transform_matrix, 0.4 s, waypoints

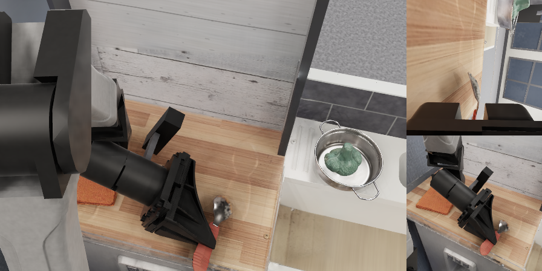R 205 -76 28, 0 -89 -45, 3 -45 89, 3. Camera -12 -128 603, 55 14 -82, 25 -97 0
matrix: 0.999 0.034 -0.004 0.205 0.012 -0.451 -0.892 -0.076 -0.032 0.892 -0.451 0.028; gripper: 0.003

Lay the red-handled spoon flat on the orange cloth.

matrix: 0.999 0.045 -0.014 0.209 0.016 -0.603 -0.797 -0.063 -0.045 0.796 -0.604 0.056; gripper: 0.000
